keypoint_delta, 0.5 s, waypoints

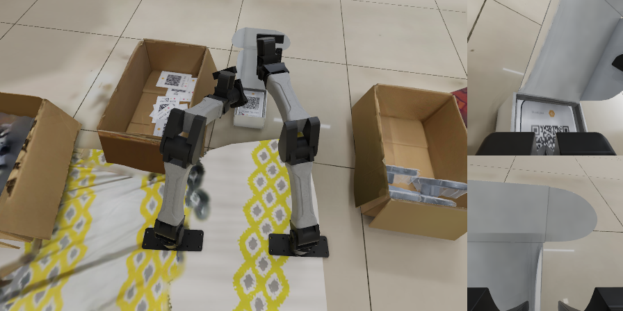R 159 702 778, 21 47 86, 98 -10 -19, 36. L 72 800 701, 48 50 72, 83 -53 -18, 0. Camera 878, 2 88 48, 100 -2 0

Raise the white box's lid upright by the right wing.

R497492501491494504500498502 L495508498495506499494505498
